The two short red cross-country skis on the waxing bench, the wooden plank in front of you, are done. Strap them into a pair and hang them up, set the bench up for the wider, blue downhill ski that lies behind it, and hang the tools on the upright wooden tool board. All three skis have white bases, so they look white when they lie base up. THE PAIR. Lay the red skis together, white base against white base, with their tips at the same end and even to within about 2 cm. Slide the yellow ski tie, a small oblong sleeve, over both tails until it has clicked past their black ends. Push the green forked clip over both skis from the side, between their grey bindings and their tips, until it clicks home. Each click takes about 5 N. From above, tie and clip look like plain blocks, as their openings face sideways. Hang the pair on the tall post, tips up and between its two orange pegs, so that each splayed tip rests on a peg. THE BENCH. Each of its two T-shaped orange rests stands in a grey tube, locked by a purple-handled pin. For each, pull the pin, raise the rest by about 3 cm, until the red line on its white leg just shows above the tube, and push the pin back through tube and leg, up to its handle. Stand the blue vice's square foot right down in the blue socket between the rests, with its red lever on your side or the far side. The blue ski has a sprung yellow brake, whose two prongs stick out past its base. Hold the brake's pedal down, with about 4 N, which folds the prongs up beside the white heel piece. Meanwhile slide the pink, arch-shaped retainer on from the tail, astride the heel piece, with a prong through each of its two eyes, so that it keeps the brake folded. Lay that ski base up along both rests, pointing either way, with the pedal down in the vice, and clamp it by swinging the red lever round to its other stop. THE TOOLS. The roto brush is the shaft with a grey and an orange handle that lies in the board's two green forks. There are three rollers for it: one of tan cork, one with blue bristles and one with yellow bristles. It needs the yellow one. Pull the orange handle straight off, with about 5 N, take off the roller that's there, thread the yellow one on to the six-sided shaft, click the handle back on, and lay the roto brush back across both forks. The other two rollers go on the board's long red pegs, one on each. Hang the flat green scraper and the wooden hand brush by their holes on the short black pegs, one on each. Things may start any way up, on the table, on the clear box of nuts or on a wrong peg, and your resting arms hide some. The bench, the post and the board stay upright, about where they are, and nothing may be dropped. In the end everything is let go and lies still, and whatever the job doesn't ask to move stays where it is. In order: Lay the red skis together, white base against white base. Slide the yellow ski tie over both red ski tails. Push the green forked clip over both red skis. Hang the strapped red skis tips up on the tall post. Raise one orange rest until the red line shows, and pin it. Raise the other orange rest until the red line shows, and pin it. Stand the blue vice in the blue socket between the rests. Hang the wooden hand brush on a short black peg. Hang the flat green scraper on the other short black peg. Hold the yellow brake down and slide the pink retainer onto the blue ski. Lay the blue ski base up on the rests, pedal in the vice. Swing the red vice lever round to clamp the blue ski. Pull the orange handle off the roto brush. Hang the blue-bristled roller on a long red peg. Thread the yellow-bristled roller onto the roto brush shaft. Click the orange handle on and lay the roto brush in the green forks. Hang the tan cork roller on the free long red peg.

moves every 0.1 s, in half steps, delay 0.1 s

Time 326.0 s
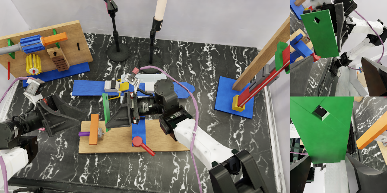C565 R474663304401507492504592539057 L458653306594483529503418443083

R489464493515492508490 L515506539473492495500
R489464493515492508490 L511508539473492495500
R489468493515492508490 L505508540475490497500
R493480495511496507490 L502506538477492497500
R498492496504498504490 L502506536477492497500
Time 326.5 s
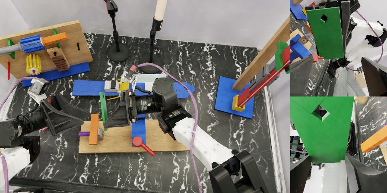C565 R472659303401504489499590544057 L460653307594482529501417445083

L502506534477492497500
L502510532478494499500
R502504500 L501516526478496499500
R502504502 L500520518478498501500
R502504502 L499518510482500500500
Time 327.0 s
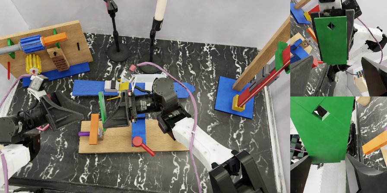C565 R472658303401503489497589546057 L460652310593482533502415447083

R502504502 L500512502486500502500
R502504502 L500508500492502501500
R502504502 L500504498
R502504500 L500498496
R502504500 L500498496
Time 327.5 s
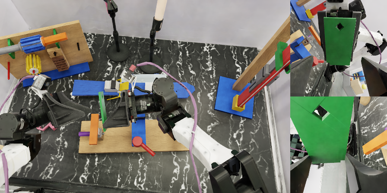C565 R472658303401503489497589546057 L460654312593485535502411454083

R502504500 L500498496
R502504500 L500498496
R500504500 L500498496
R500504500 L500498496
L500498496
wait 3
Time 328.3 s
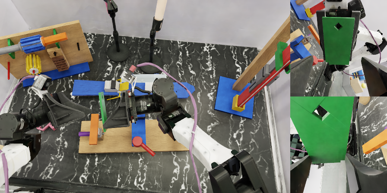C565 R472658302401503489498589545057 L460654311593485534502411454083

hold
hold
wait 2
L509498505
L515494510502498500500
L531490521
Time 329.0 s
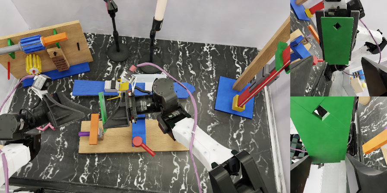C565 R472658302401503489498589545057 L460654311593484533502412453083

L537490528502496500500
L532496529500494500500
L528504531496492500500
L526508529494492501500
L525508527494492501500
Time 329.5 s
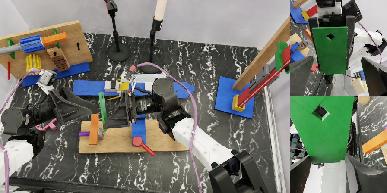C565 R472658302401503489498589545057 L466650313593483531501414450083

L523508523496494500500
L519508522496494500500
L521508522496494502500
L520508520496494502500
L520506518496494502500
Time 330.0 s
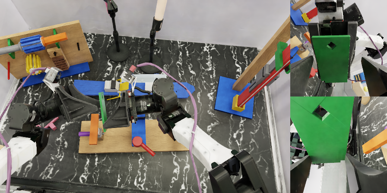C565 R472658302401503489498589545057 L470650315593483532501413450083

L514510516496494502500
L508512515496496500500
L506512513
L503510512
L503506508
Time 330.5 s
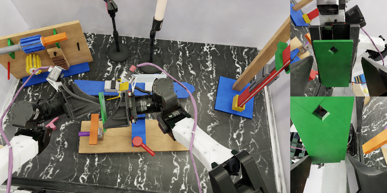C565 R472658302401503489498589545057 L471651316593483533502413451083

L503502506
L503502506
L502502504
L502502502
hold
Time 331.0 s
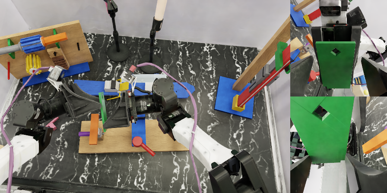C565 R472658302401503489498589545057 L472651317593483534502412452083

hold
hold
L500500500500500502460
L500500500500500502460
L500500500498500500460
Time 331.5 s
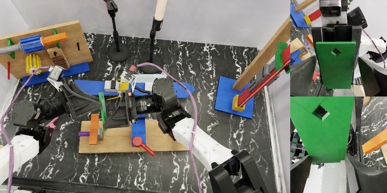C565 R472658302401503488498589545057 L472651317592484534503413451065

L500500500498500500460
L500500500498500500460
L500500500498500500460
hold
hold
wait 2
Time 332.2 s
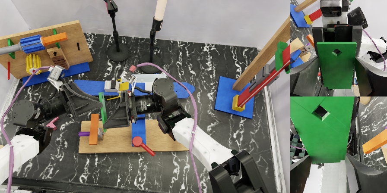C565 R472658302401503488498589545057 L472651317592484534503413451058

R500500502500500500524
R500500502502500500524
R500500502502500500523
L500496498
L500494498
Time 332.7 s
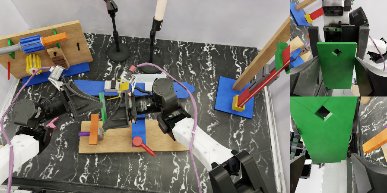C565 R472658302401504488498590544080 L472652318593485535503411454058

L500494496
L500494496
L500494496
L500494496
R506498501 L500494496
